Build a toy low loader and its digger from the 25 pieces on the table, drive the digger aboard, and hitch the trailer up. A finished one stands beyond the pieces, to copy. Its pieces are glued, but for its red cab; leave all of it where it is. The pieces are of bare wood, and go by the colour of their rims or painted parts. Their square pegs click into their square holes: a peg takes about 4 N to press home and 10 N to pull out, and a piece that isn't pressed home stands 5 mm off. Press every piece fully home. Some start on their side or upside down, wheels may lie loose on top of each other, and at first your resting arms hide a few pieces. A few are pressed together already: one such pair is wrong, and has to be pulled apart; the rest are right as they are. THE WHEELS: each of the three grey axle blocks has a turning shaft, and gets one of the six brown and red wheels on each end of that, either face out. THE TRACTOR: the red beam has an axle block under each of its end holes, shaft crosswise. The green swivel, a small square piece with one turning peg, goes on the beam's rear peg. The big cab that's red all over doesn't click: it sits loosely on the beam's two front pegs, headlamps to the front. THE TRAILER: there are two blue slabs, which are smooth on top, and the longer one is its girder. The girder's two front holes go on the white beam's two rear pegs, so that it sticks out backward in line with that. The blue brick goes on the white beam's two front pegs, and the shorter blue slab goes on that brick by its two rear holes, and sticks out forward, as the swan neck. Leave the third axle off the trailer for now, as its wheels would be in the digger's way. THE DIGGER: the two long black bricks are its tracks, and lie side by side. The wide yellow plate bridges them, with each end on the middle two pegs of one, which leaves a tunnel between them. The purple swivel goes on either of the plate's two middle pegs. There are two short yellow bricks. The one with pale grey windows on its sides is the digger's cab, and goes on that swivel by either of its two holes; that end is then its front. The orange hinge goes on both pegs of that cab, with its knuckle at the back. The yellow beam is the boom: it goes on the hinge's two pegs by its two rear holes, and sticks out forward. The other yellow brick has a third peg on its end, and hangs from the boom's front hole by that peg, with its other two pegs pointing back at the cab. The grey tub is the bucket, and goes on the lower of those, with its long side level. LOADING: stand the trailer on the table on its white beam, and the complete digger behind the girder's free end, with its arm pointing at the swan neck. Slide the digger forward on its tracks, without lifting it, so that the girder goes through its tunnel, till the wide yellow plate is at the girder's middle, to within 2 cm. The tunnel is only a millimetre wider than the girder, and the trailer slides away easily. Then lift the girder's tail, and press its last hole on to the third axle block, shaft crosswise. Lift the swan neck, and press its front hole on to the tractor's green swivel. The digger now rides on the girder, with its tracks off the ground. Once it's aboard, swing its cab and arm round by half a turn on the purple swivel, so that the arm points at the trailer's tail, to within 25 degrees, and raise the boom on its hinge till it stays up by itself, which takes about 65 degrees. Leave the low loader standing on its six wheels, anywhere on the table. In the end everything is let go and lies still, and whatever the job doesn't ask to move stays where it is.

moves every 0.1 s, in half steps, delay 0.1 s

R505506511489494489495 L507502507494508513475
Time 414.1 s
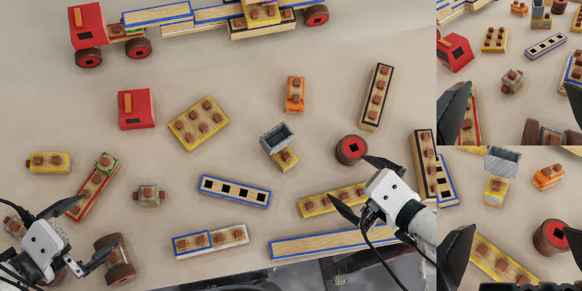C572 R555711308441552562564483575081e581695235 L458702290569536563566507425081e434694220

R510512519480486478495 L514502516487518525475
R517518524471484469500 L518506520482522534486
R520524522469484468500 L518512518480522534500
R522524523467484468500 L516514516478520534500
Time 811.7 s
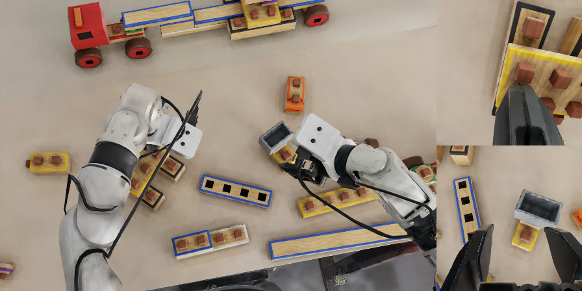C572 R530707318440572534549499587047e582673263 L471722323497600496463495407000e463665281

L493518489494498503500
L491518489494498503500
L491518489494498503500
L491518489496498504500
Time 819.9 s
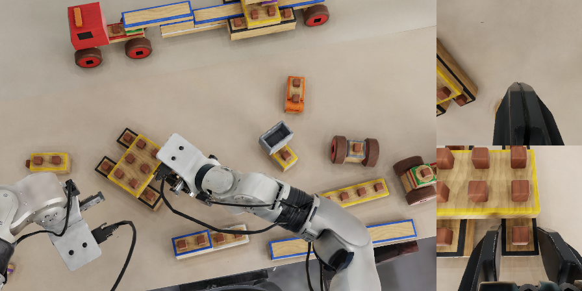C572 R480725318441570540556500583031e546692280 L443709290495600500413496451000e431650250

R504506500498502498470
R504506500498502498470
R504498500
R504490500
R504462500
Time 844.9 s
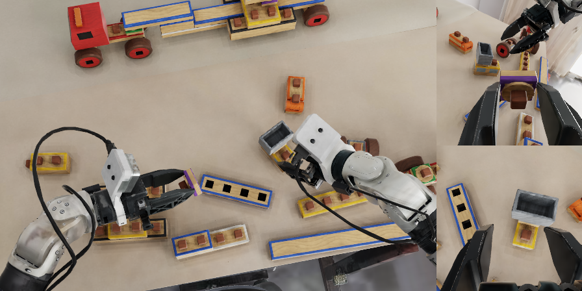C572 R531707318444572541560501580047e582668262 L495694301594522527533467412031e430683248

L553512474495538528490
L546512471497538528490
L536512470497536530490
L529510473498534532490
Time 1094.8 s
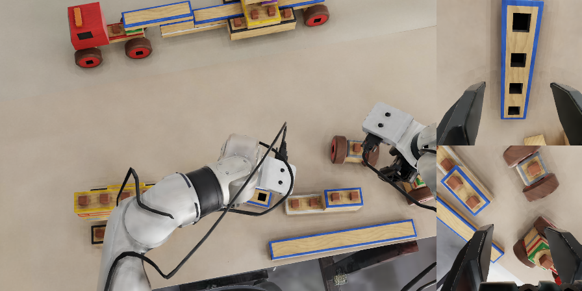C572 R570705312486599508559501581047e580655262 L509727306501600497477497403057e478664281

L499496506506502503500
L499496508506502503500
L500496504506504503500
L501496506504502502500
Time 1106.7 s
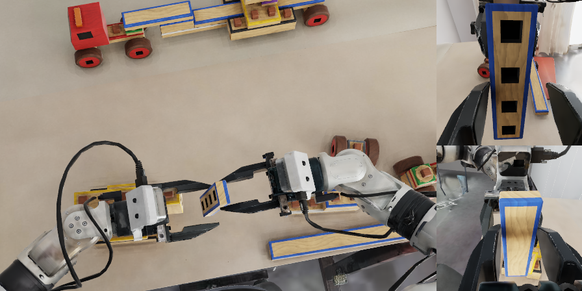C572 R503677293402509481480490598031e578665269 L502686291597515517516509402049e427671246

R496498498 L495500507
R496498498 L495502509
R498498498 L485500506
R498498498 L473498505
R496498498 L464496502
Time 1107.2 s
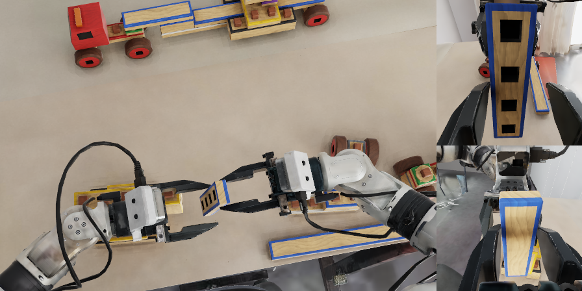C572 R503677293402509482481490598031e578665269 L500687290597516518517509402049e427670245

R496498496 L465492504
R496498496 L469490505
R498496498 L475490507
R498498498 L475492507
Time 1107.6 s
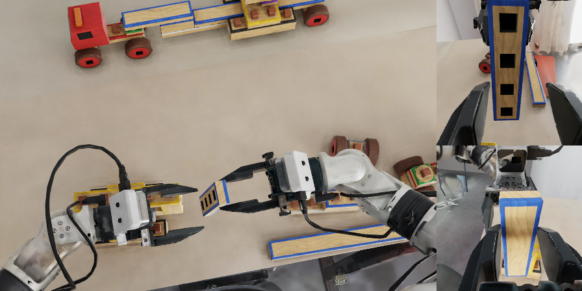C572 R502677293402509481480490598031e578665269 L495686289597516518516509402049e426667242

R498498498 L477494507
R498496498 L477494507
R498496498 L477494507
R498496496 L481494508
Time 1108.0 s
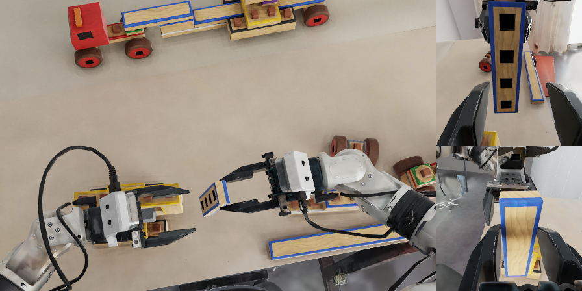C572 R502677293402509481480490598031e578665269 L492685288597516517516509402049e426666241

R498496498 L489496511
R498498498 L493496511
L493498511
R498496498 L493498511
R498496498 L493498511
R498496498 L493498509
R498496498 L493498509
R498496498 L493498509
R498498498 L493498511
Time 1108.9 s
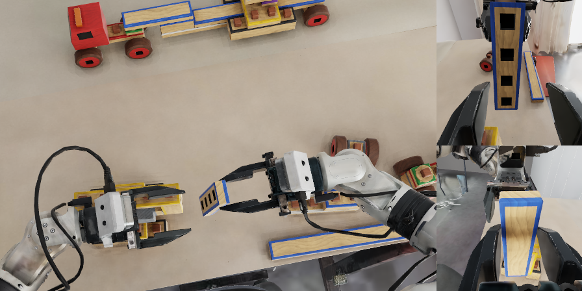C572 R502677293402509481480490598031e578665269 L492685288597515518516509402049e426665240

L493498511
L495498509
L495498507
L495498507
L495500507
L495500507
L495500507
L495500506
L495500506
L497500506
L495498507
L495500507
R512500503501502488490 L468500518496488504500
R526502505501504476490 L440500529493476507500
R532504506501504472490 L432498535491472509500
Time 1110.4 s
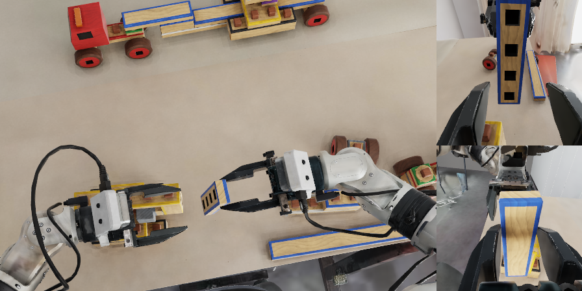C572 R504677294403515483481489598031e578663268 L487685291596518523522507403049e426664239

R534508506499504470490 L427498536491472507500
R535508508500504468490 L423500538489470509500
R535508510501504470490 L425502536489470509500
R535508510502504468490 L424502534489470509500
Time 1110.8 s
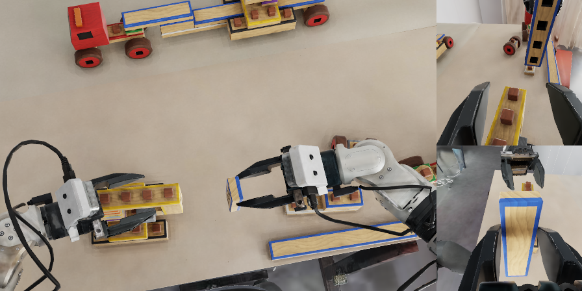C572 R509677294407532483480493598031e580658264 L475685296590525536536504407049e427659235

R539506512502506466490 L419500537489468509500
R537506512502508468490 L422500535489470509500
R539508512502508468490 L420502535489470509500
R541508515504508466490 L416502535489468511500
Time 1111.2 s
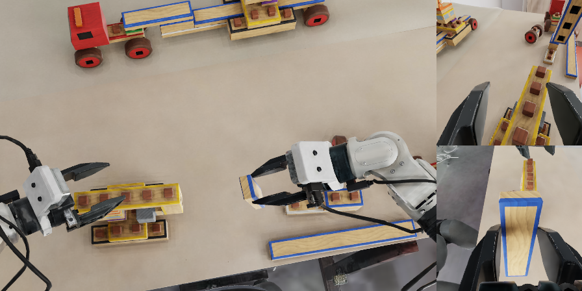C572 R515677295414549485480495598031e580654262 L463686301582532547550501413049e427657234

R539506514504506468490 L420502533491468509500
R541506515502508468490 L420508533491468509500
R543506515502508468490 L416514535491468511500
R540504517504508468490 L418518533489470511500
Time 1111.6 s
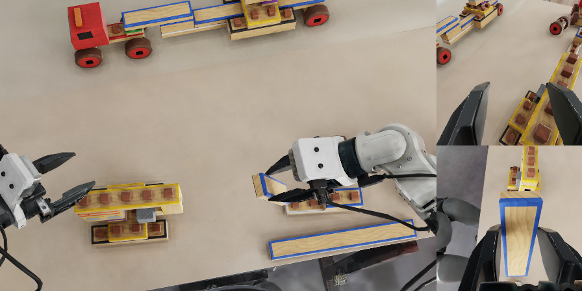C572 R520678296425565487481497598031e580652261 L451687306572539558563498423049e427658235

R540506517504508468490 L422530529491472511500
R540504517504508468490 L424542528491472511500
R541506515504508468490 L424550528493472511500
R541504515504508468490 L429562522491474511500
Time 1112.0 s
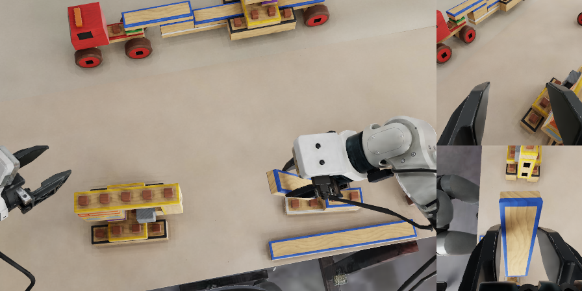C572 R526678298438578491483498599031e579650262 L440694311562546564573497432049e426662239

R543506515504508468490 L435566521493476511500
R542506517502508468490 L440570517495478509500
R548510518502510462490 L454544511497484508500
R554512518503510456490 L469518505499490506500
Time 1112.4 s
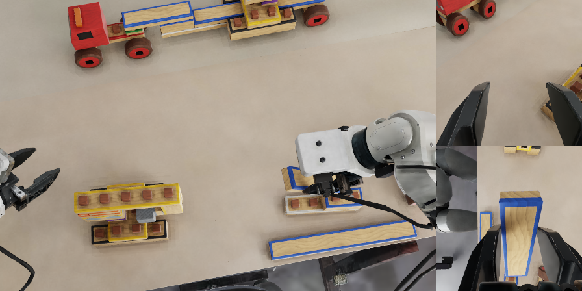C572 R532678299453588493484499599031e578649262 L433706314554550567579496439049e426667242

R560516519505510452490 L480500502501494506500
R562520519505510452490 L486498502502494504500
R562528519505510452490 L488498503502494504500
R560534517504510450490 L488498501
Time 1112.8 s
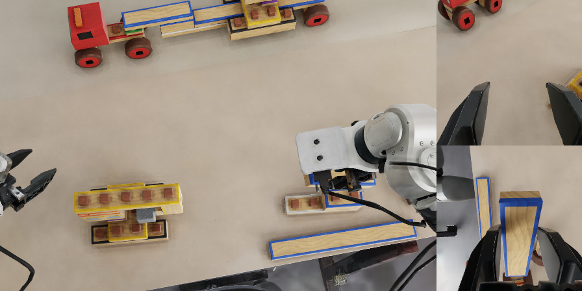C572 R541681301478598497488500599031e576647264 L432706314552551568580498440049e426667242

R560550517504510450490 L488498501
R563564515504510450490 L488498501
R545548511504506468490 L488498501
R533552510503504474490e493496505 L488498501
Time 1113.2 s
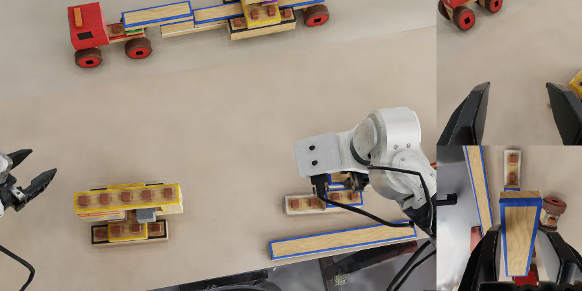C572 R550690303504600498491502600031e575646265 L432706314552551568580498440049e426667242

R529564511504504478490e491498509 L488498501
R533578508501506476490 L486498500
R526560503500506482490 L486498500
R522548504502504486490 L490498501
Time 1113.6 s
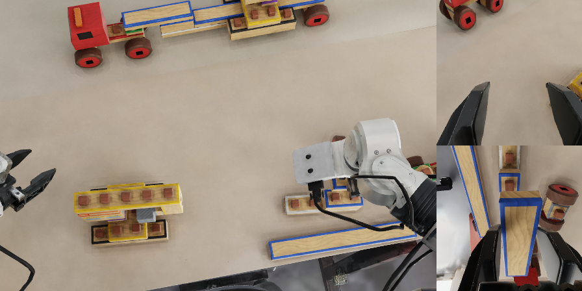C572 R553700304516599499492502600031e574647267 L432706314552551569580498440049e426667242

R519542508503504488490 L490498501
R519542508503502488490 L490498501
R515534508503502488490 L490498501
R515526508503502490490 L490498501
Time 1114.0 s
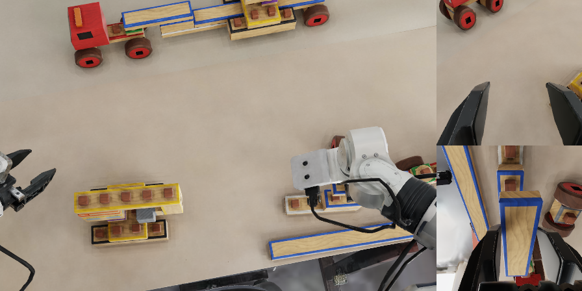C572 R555707304520598499494502600031e573649269 L431706314552551569580499440049e426667242

R513522506503502490490 L492498501
R513518506503502492490 L496498502
R513518506503500492490
R513518508503500492490
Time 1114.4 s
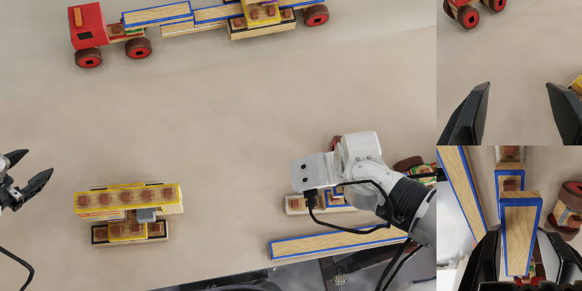C572 R556711304523597499494502600031e572650271 L431706314551551569581499441049e426667242

R513518508503500492490
R511514505503502494490
R511506505502502496490
R509502505
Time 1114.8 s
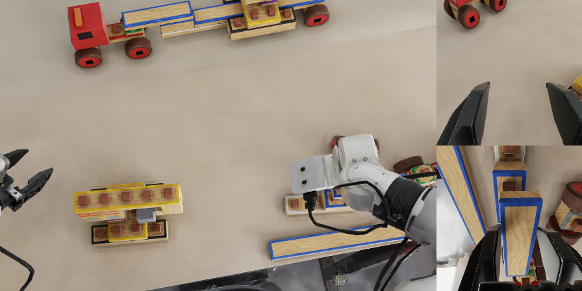C572 R556713304525597499494502600031e572651271 L430706314551551569581499442049e426667242

R507502505
R507502505
R507502505
R507502505
R507502505
R507502505
R506502503
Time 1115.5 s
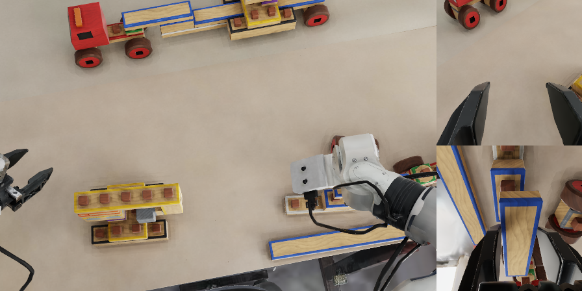C572 R557713304526597500494502600031e572651271 L430706314550551570581499442049e426667242

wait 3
R496500496
R493500491502500498490
R489502487
R485500486504500500490
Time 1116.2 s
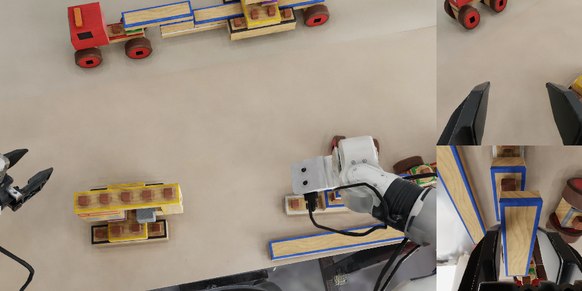C572 R557714303527596501495501600031e572651271 L430706314550551570581499442049e426667242

R485500488
R489502491
R493502495
R494502495
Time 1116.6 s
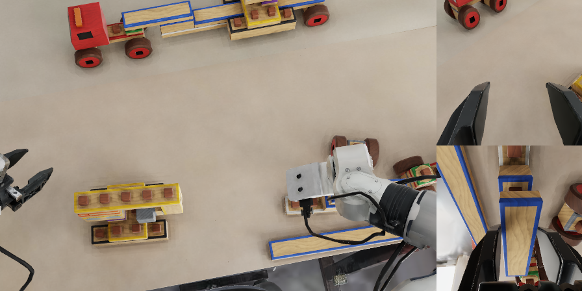C572 R555714302527596502495499600031e572651271 L430706314551551570581499442049e426667242

R496502496
R498502498
R498500498
hold
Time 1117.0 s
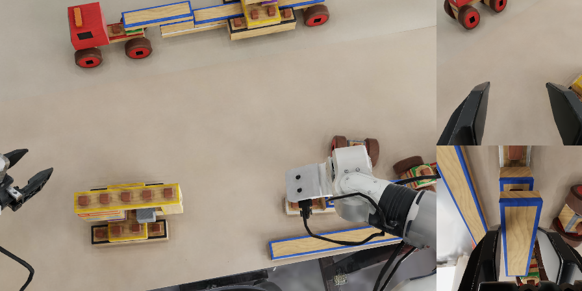C572 R555714302527596502494499600031e572651272 L430706314551551570581499442049e426667242

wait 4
R496502498
R496502498
R498504498
R498504498
R498504500
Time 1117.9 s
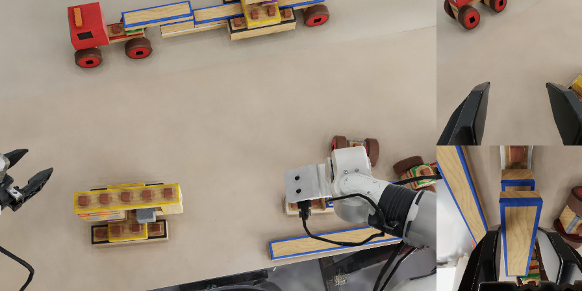C572 R555714302526596502495499600031e572651272 L430706314551551570581499442049e426667242

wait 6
R502500500
hold
R502502500
hold
hold
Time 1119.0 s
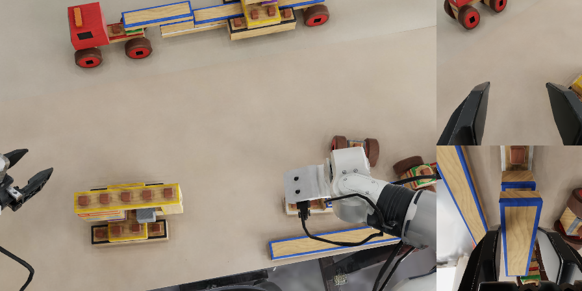C572 R555715302527596502495499600031e572651272 L430706314551551570581499442049e426667242

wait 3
R502504500
R502504500
R502506500
hold
hold
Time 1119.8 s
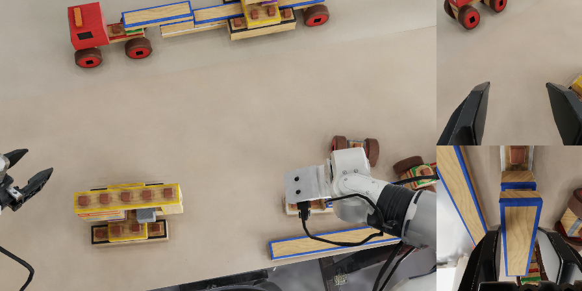C572 R555716302526596502495499600031e572652272 L430706314551551570581499442049e426667242

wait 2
R500502500
R500506500
R500508498500500502490
R500510496498500502490
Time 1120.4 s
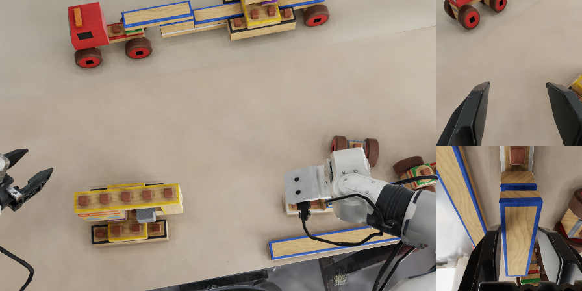C572 R555717302527596502494499600031e572652272 L430706314551551570581499442049e426667242

R499510494
R501512492496500502490
R501514490
R501516488494500499490
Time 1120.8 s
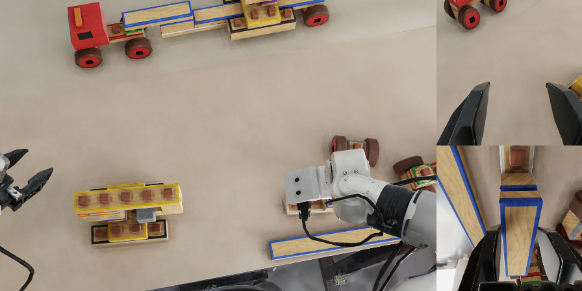C572 R555717302526597502494499600031e572653272 L430706314551551570581499442049e426667242

R501514488494500499490
R501510488494500499490
R501508488
R501508488
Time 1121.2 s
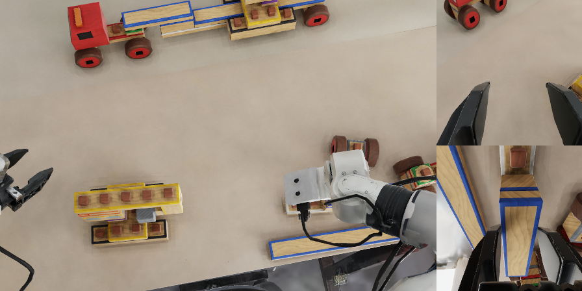C572 R555718302526597502494499600031e572653273 L430706314551551570581499442049e426667242

R501510488
R501510488
R501508488
R501508488
R501510488494500499490
R501510488
R503510488
R501508488
R501510488494500499490
R501504494498500500490
R500498500
R500498500500500500517
R500500498500500500517
R500500498500500500515
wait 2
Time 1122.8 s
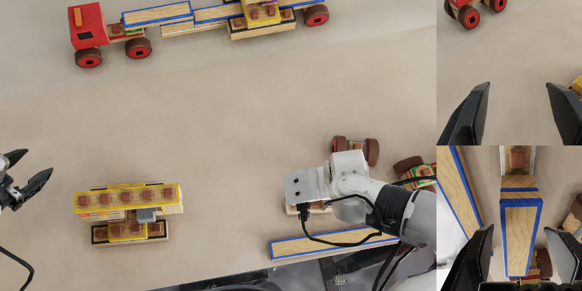C572 R555718302526597502494499600047e572653273 L430706314551551570581499442049e426667242

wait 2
R498490498
R496482498
R494468499
R494460499
